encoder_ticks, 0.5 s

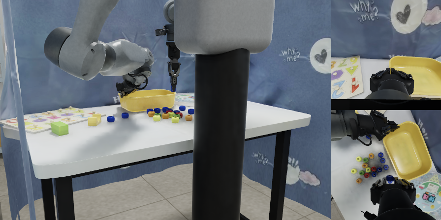R joints 53 77 -130 95 105 -29 -11, 451 -139 96, 1 1 -100, 92 -39 1, 27. L joints 44 -71 20 -88 -50 17 -46, 573 41 57, 84 -6 -54, -2 -100 9, 5. Camera -556 464 268, 85 -48 -22, -49 -87 0
2647,2926,574,3129,3248,1722,1918,27,2553,1243,2270,1050,1483,2244,1529,5

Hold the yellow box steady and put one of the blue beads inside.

2578,2958,562,2944,3191,1721,1792,8,2553,1243,2270,1052,1482,2245,1528,0
